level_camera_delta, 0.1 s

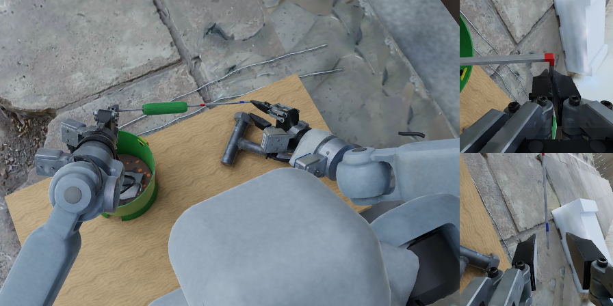R 50 1083 524, -64 41 65, 10 -79 60, 29. L -229 1036 505, 2 61 79, 10 -79 61, 3. Camera 1481, 0 93 37, 100 0 0

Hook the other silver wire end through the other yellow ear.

R501503501500500500501 L499499500500500500497
